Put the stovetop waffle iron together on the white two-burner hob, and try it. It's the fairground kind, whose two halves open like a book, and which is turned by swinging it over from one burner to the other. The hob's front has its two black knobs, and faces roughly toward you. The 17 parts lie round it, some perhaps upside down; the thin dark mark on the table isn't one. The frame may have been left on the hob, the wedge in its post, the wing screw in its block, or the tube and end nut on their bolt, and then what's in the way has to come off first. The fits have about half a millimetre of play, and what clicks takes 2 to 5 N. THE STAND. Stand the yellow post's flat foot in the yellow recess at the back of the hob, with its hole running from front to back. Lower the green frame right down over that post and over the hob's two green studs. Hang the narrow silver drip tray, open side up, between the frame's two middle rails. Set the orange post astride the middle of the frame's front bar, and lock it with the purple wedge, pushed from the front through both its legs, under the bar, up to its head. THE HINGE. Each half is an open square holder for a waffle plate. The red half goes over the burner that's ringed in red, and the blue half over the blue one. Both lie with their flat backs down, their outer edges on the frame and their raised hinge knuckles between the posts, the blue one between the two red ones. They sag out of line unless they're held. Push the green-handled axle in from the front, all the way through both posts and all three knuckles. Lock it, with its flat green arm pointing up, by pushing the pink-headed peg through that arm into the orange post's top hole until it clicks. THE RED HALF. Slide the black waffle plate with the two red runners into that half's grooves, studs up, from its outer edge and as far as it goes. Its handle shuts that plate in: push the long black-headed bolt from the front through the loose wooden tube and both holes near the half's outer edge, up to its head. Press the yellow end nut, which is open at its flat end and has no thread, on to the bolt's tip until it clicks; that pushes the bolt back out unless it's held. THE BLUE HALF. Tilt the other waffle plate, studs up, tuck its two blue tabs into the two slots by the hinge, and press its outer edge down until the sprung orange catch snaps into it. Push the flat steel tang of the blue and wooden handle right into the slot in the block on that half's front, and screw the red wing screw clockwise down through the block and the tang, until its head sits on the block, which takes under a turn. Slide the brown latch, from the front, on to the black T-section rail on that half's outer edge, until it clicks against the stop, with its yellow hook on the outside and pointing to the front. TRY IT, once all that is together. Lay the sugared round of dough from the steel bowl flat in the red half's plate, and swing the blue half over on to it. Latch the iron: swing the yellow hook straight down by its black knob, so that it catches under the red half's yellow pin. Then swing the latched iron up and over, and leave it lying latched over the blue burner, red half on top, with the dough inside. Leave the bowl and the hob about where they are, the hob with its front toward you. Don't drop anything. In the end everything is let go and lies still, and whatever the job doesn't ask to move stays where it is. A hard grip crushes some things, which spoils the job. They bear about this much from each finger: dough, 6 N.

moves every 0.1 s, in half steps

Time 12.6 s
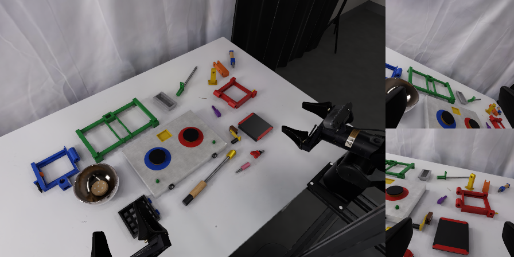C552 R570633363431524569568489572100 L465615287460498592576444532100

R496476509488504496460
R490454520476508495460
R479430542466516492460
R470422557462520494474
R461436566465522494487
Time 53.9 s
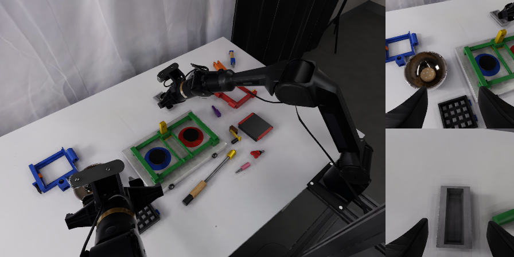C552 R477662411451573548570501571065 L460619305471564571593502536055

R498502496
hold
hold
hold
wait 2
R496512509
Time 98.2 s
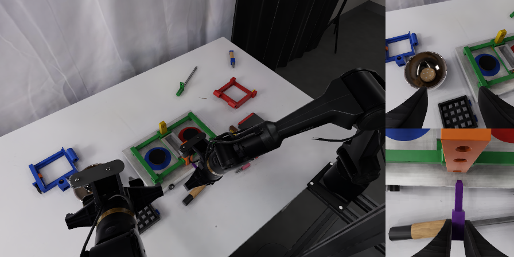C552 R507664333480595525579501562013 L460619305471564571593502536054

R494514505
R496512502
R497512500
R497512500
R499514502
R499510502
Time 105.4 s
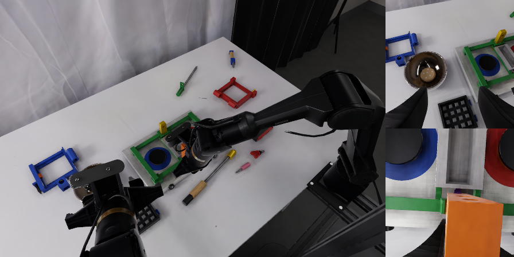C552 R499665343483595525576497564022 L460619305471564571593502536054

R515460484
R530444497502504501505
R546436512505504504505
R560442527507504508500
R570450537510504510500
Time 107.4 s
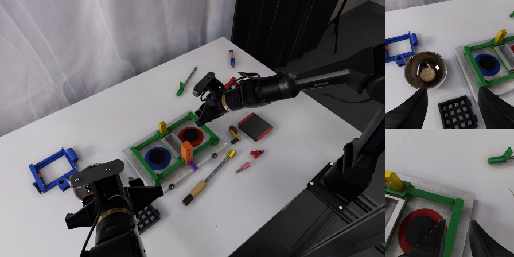C552 R504647383448574542560497580026 L460619305471564571593502536054

R477512588519480504500
R481512568515484504500
R484512568515484504500
R484514575515484506500
R484516588517482508500
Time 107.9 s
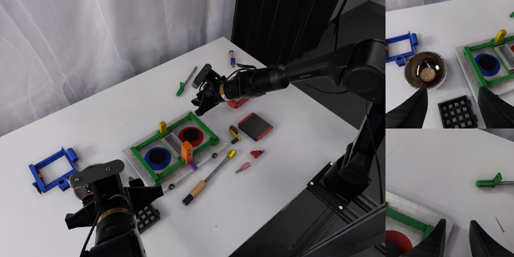C552 R501650398440567543551491586026 L460619305471564571593502536054

R488514569514486505500
R488516569511486508500
R486518575509486512500
R485522586509486514500
R491518566507490510500
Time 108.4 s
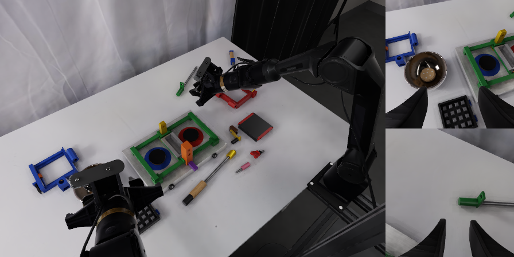C552 R499653413431560542543487589026 L460619305471564571593502536054

R489522562500492513500
R487522558498492516500
R487524560495494516500
R490524553495496514500
R493518540494498511500
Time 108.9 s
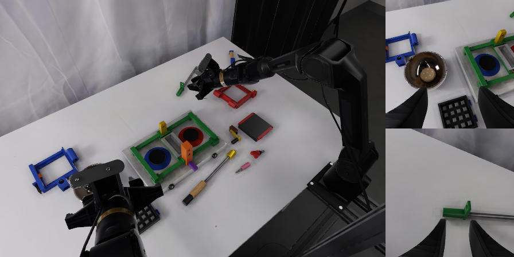C552 R497657423424553538540492591026 L460619305471564571593502536054

R492516531494498511500
R492516527493498510500
R494516525493500510500
R496516522492500507500
R496516522494500505500
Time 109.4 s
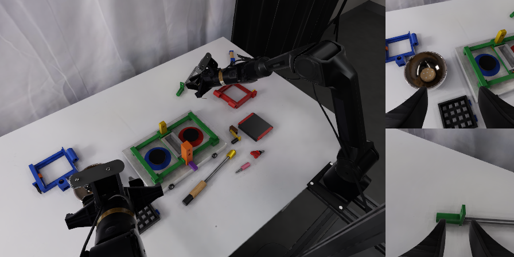C552 R495660427421550535539498592026 L460619305471564571593502536054

R496514522492502507500
R496514522492502507500
R498512516495502506500
R500510513
R501506508
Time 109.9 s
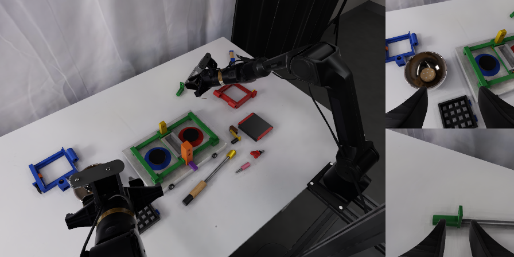C552 R495661429419549533538501592026 L460619305471564571593502536054

R503504510
R502504511
R502504511
R503502510
R501502506
hold
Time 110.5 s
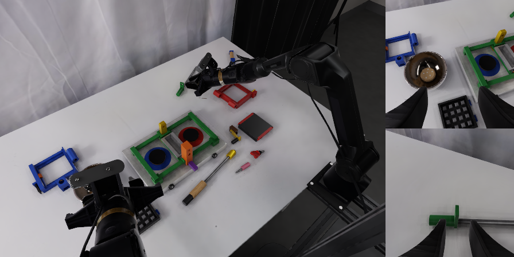C552 R495662430419549534539502592026 L460619305471564571593502536054

hold
hold
hold
R485506504
R474514505498498499500
R474516505
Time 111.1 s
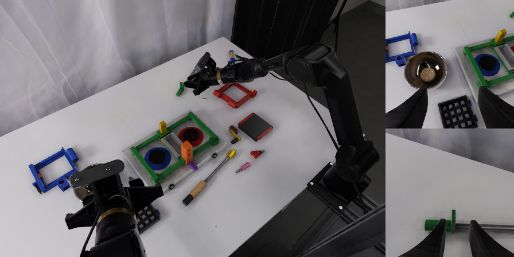C552 R493662432419548534540503592026 L460619305471564571593502536054

R475518504
R479518502
R480516503
R487514500
R489514502
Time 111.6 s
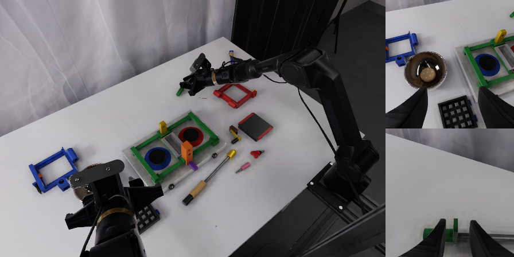C552 R489665433419548533539503592026 L460619305471564571593502536054

R489514502
R486514502
R486514502
R490512500
R494508498
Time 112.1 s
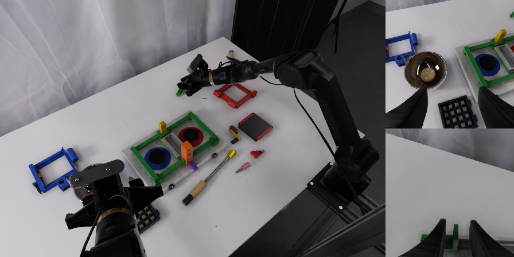C552 R487666434419548533539503592026 L460619305471564571593502536054

R497508498
R500506497
R500506497
R500506497
R500504497
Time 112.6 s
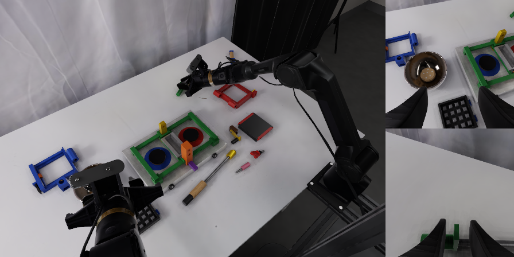C552 R487667434419549533539503592026 L460619305471564571593502536054

hold
hold
hold
hold
R500500500500500500474
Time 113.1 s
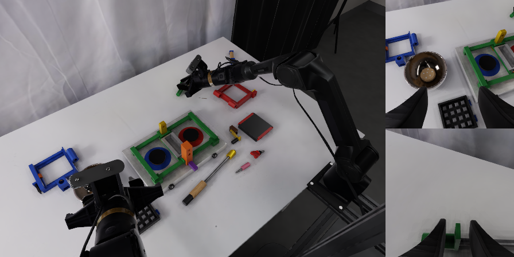C552 R486667434419549533539503592019 L460619305471564571593502536054

R500500500500500500474
R500482500500500500488
R502466501
R502452501
R500440503
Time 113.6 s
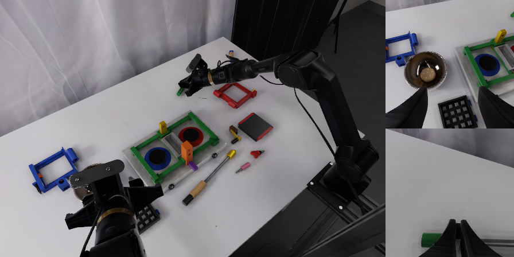C552 R487665433420551532539504592005 L460619305471564571593502536054

R498446503
R496460505505500504496
R496472505
R499476504
R499476504
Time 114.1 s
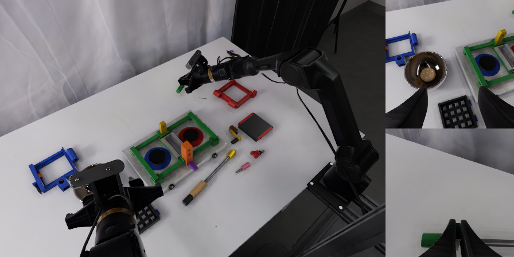C552 R487662433420551532539504592005 L460619305471564571593502536054

R498476503
R498480503
R499486502
R499494502
hold
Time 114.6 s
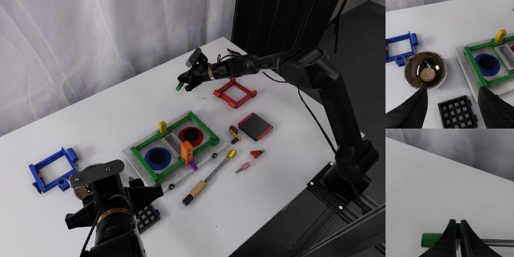C552 R486660433420549533539502592005 L460619305471564571593502536054

hold
hold
R492486477506492499496 L511490526500504493468
R482470454511482498496 L520482550499508484468
R479460434516476499496 L529470572502512477482
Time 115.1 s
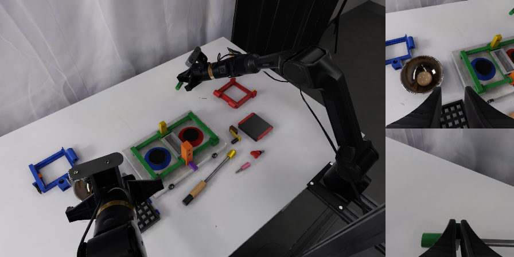C552 R486657432419549533537500593005 L461617308473564572593500536024

R476458419517472500496 L534474581502514474500
R476460415518470499496 L538476583502516474500
R486476439511478498496 L530486557500512480500
R489476442510478500496 L530484557502514481500
R489474432513476500496 L532482564503514480500
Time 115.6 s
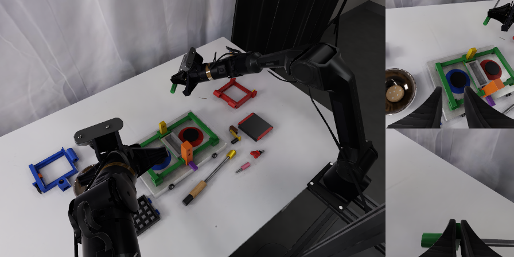C552 R481648418414545524521488597005 L466612323490565575595483527023

R492470421517472498496 L537478578502516477500
R493478440513480500496 L530484557502512484500
R492478434513478500496 L531486558503514482500
R494478428514476501496 L536484565504516481500
R496472419516474502496 L541480578507518478500
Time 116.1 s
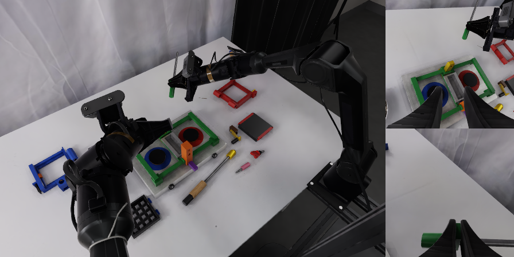C552 R480641406411543517507477597005 L471608337504563578594471519023

R497478440512480501496 L532484557503514482500
R496476435512478501496 L532484557505514484500
R500474427513476502496 L534484561506514482500
R502474417516472502496 L538482569507516480500
R504472411519470502496 L536484562507516480500
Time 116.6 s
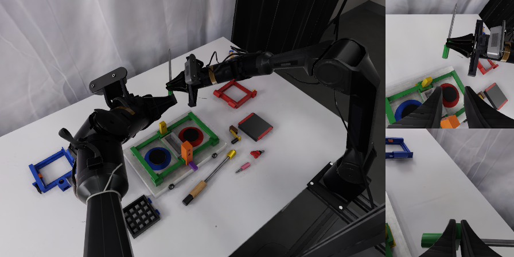C552 R479634394409540508494466594005 L476605350517558580591459510023

R505472406520470503496 L535486554508514483500
R508474409520470503496 L531486546505514486500
R513474410519470504496 L526492529504510491500
R516474409519472504496 L518496516502508494500
R517478410519472504496 L515498506500506497500
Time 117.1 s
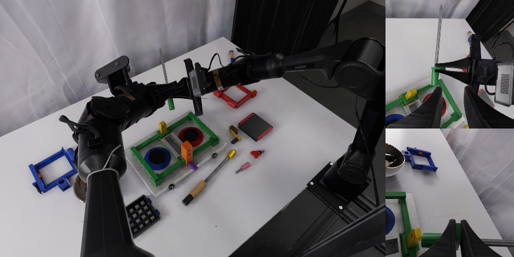C552 R481627379407537499480454586005 L479603356524553581588453505023

R520478410519472504496 L512500504
R523480410518472506496 L512500501
R523480412518472506496 L512502501
R525484416518472506496 L509500502
R525486426514476505496 L506500502
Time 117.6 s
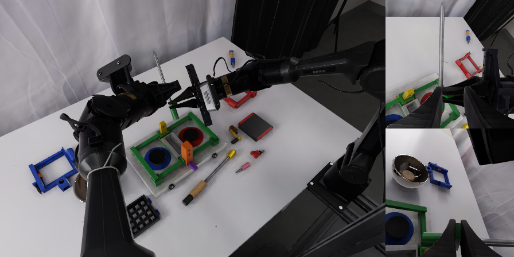C552 R485620361407533487468439573005 L480603357526553581588452503023

R524492435512478504496
R519496444510482503496
R515500456506486502496
R515504464504488501496
R514504468504488501496
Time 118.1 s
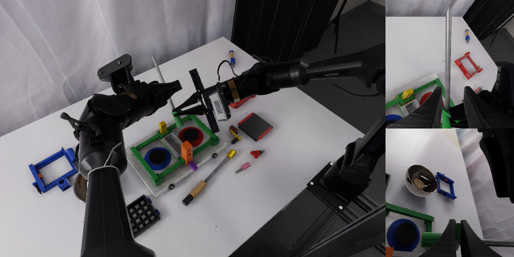C552 R488618353407532481464433565005 L480603357526553580588452503023

R513504470502490501496
R512504471502490501496
R510504473502490501496
R509504474502490501496
R509502474500492500496
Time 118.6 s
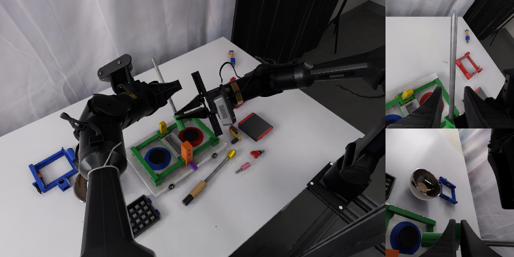C552 R489617349407531478462430561005 L480603357526553580588452503023

R508504479498492499496
R508506483498494499496
R507510488
R506512489
R504512491
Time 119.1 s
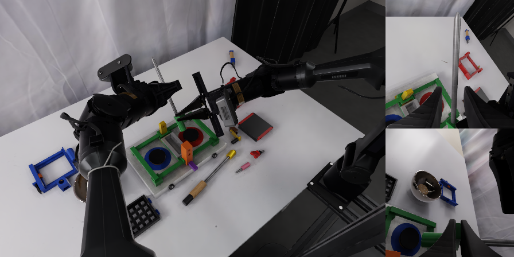C552 R490616348408530477462429560005 L480603357526553580588452503023

R504510491
R503508492
R501508496
R500506497
R500506500
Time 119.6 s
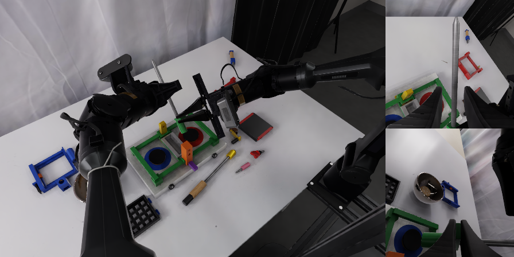C552 R490617347408530475461430560005 L480603357526553580588452503023

R500504500
hold
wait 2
L505506514
L509512524502498501500
L508512526
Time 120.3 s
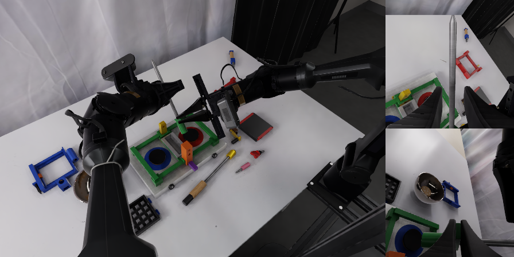C552 R490617347408531475461430559005 L482605359527554580588452502023

L502510527502496504500
L499506524503494502500
L498504523503494502500
L495502516
L495500516
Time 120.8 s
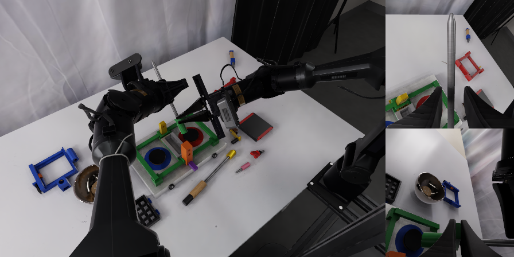C552 R490617347408531475461430560005 L483607362526554580588453503023

L495502516
L497502518
L497504518
L495500514
L496498509
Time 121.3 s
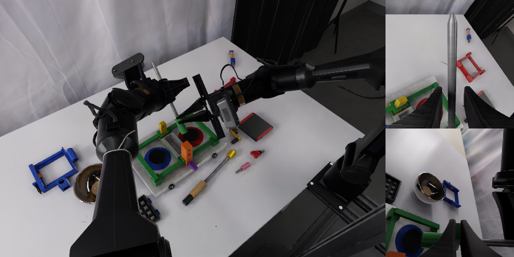C552 R490617347408531475461430560005 L484608365526555580588453503023

L494494505
L494494505
L494494505
L494494505
L495496504
L496498502
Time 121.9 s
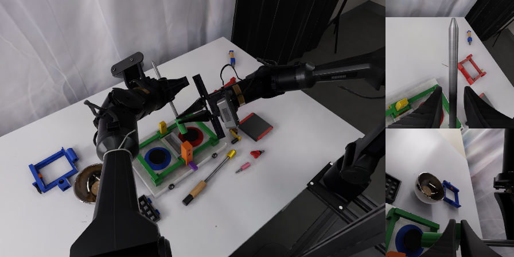C552 R490617347408531475460430560005 L483608365525554581588453504023

hold
hold
hold
L500500500500500500478
L500500500500500500478
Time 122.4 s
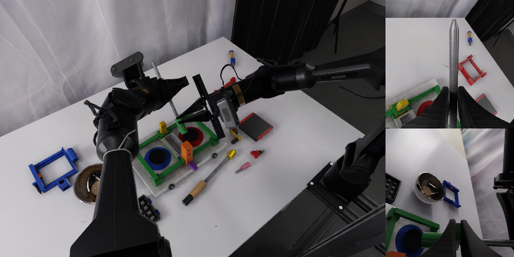C552 R490617347408531475460430560005 L483608365524554581588454504009

L500500500500500500491
L500500500500500500494
L500500500500500500494
L500500500500500500494
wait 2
R500500500500500500514
R500500500500500500510
R500500500500500500507
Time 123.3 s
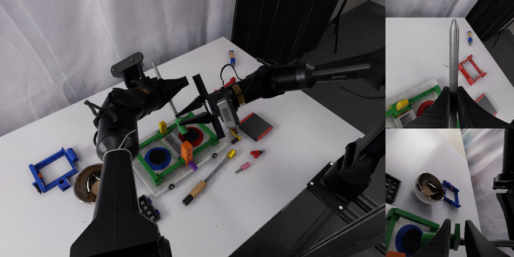C552 R490617347408531475461430560015 L483608365524554581588453504008

hold
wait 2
R518496509
R538490516498502499500
R540486537496512499514 L502520484493498492494
R532484557491522498514 L504542468485496484494
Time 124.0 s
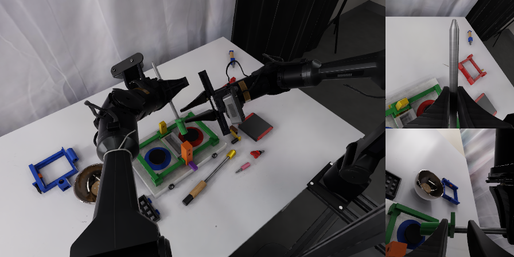C552 R494616350408531477461431561025 L483609365525554580588452506008

R514488571488530499508 L508564453478494476494
R500490587486538499500 L514574441473496472494
R495486594489540502500 L517572440474502478494
R493486610487548500500 L526582435470504477494
R494494591484540501500 L524568441475500474494
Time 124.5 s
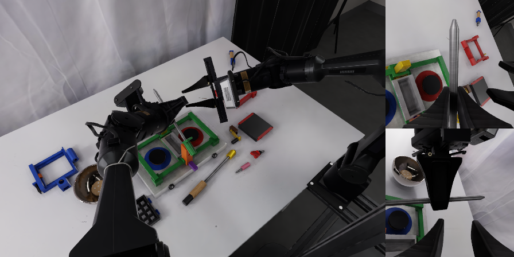C552 R494614363405530494475436572030 L485623356530562572579441518008

R494500575484534498500 L517552450481496476494
R498504576483534500500 L520552450479494474494
R501506578483536500500 L524556448479494474494
R504506575483534500500 L524554448479494474494
R505506576483534500500 L527558448480494473494
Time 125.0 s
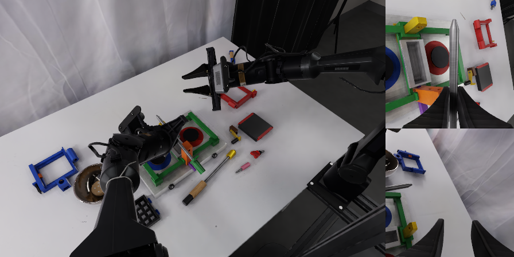C552 R493614377405530511491443582030 L488635347536567565567433532008

R507508578483534500500 L527560448480492473494
R509508574483534500500 L527558450481492476494
R514510575483534500500 L529562452481492476494
R515512576481536498500 L529568452480492477494
R516512569483532500500 L528566453480492480494
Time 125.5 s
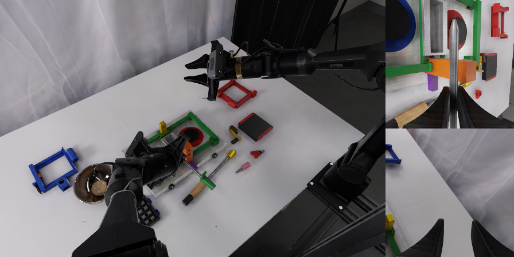C552 R495615390409533527509452587030 L492647338541569559554429546008

R521514576480538500500 L522564457482492484494
R525518584477542500500 L520560460484492485494
R532520591474546501500 L516542472490496490494
R538524593472546501500 L513524482495498494494
R542526587472546501500 L510510490
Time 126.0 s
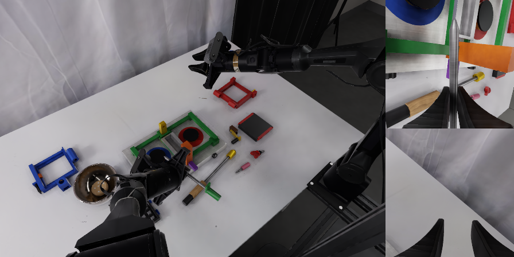C552 R500619405419538545533465588030 L494656333543571556546429554008

R543528582472546501500 L509506492
R545530576472546501500 L507506490
R548532573472546501500 L507506490
R551534568470546503500 L508504493
R554536565470544503500 L506502495
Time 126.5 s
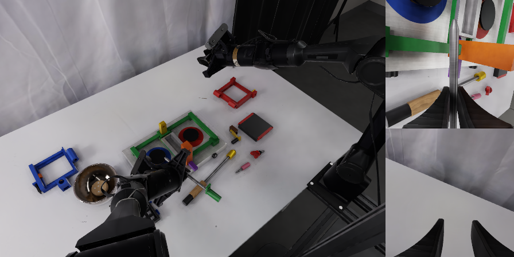C552 R508624419435546560559481579030 L494656332542571556546430554008

R556538559470544503500 L505500496
R556538555470544503500 L505500496
R557540548470544503500 L506498499
R558540543469544504500
R558542539469544504500
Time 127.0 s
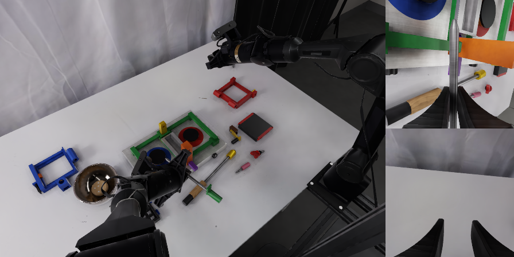C552 R518631429452557566579497561030 L495656332543571556546429554008

R558542536468542503500
R558544529468542503500
R558544523468542503500
R555546516468540503500
R555546514468540503500
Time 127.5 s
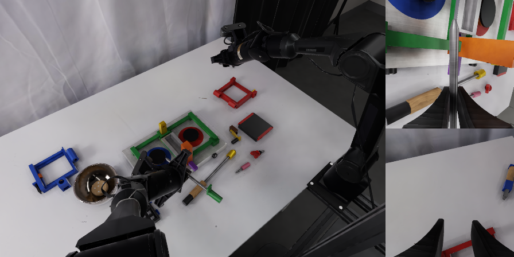C552 R528639434468570564593510535030 L495656332544571556546429554008

R553546510466540505500
R552546504466540505500
R550544500466540505500
R548544496466540505500
R546542489465540504500
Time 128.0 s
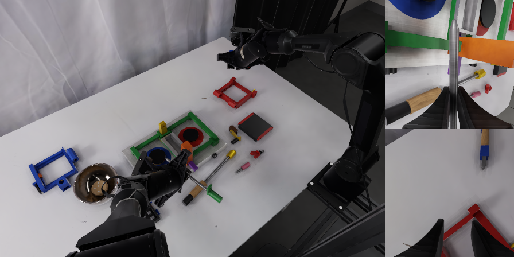C552 R536647434481582554598518506030 L495656332544571556546429554008

R544542485465538504500
R542542481464538505500
R538540479464538505500
R534538475464536505500
R532536471462536504500
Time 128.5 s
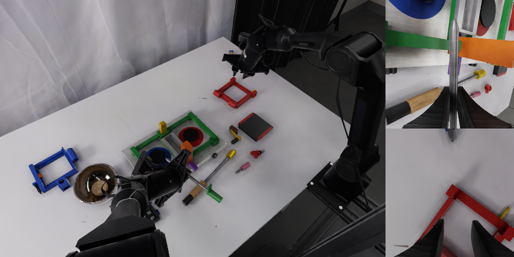C552 R543654431489592538595520477030 L495656332544571556546429554008

R528534469461536506500
R526532465461536506500
R523530462461534506500
R520526460461534506500
R517524458458534506500
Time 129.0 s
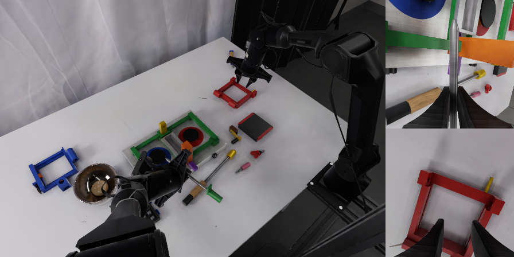C552 R546659426492598519587516453030 L495656332544571556546429554008

R514520458461532506500
R510514467469522504500
R506510469474518505500
R504506471475516504500
R506506472475516504500
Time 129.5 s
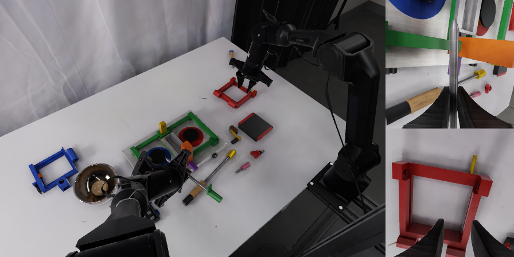C552 R547661421489599502578510438030 L495656332544571556546429554008

R506506475478514503500
R506504475478514503500
R505504474476514502500
R504502475479514502500
R504502481484510501500
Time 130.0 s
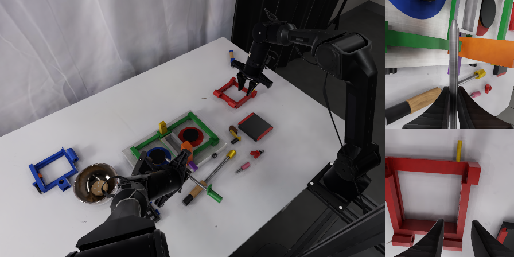C552 R547661417486599491571503429030 L495656332544571556546429554008

R505502486490504500500
R504502491491502498500
R504502491493502500500
R506502492493500500500
R506502492494500498500
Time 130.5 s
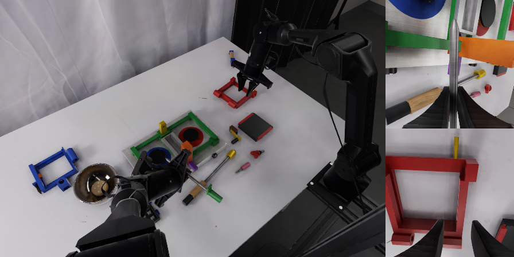C552 R547661416485598489570502428030 L495656332544571556546429554008

R505502494494500498500
R504502495
R502500497
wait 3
R498514493
R493526492500498500500
R492536491
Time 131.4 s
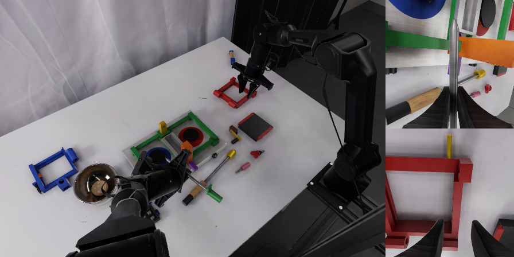C552 R548663415486598486569499428030 L495656332544571556546429554008

R489536494
R489526502
R488522503
R488520503
R489520504
